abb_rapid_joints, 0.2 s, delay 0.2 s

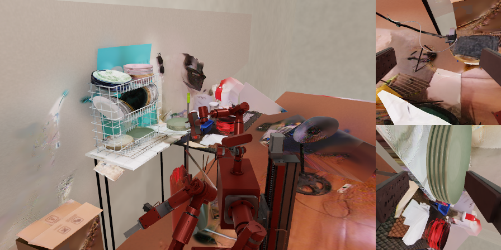R joints 96 49 -66 -111 83 97 -1, 323 -710 65, 39 -80 -46, 19 -42 89, 62. L joints -24 53 115 112 90 140 -37, 475 399 68, 75 -6 -66, -34 -89 -31, 94. Torso joints 360. Base. Head -60 15. Camera 249 1248 794, 4 -94 -34, -100 -4 0
T_ROB_R: MoveAbsJ [96.0,48.6,-65.8,-110.8,83.0,97.2,-0.7], vmax, fine, tool0;
T_ROB_R: g_MoveTo 62.1;
T_ROB_L: MoveAbsJ [-24.4,53.0,114.6,112.1,90.1,140.1,-37.3], vmax, fine, tool0;
T_ROB_L: g_MoveTo 94.0;
Set_torso [360.0];
Set_base [0.0,0.0,0.0];
Set_head [-59.7,15.0];

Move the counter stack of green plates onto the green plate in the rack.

T_ROB_R: MoveAbsJ [95.4,48.6,-66.4,-110.7,82.0,96.7,-0.6], vmax, fine, tool0;
T_ROB_R: g_MoveTo 61.1;
Set_base [-0.2,0.0,0.0];
Set_head [-59.5,14.9];
